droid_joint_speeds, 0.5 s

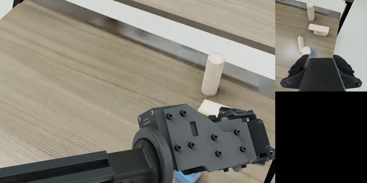R joints -36 -7 25 27 52 -65, 288 -134 163, 50 6 -86, 27 -96 9, 56. Camera 33 -166 573, 52 33 -79, 53 -85 0

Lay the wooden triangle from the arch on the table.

[0.17, 0.30, -0.36, -0.14, 0.17, -0.23, 0.00]
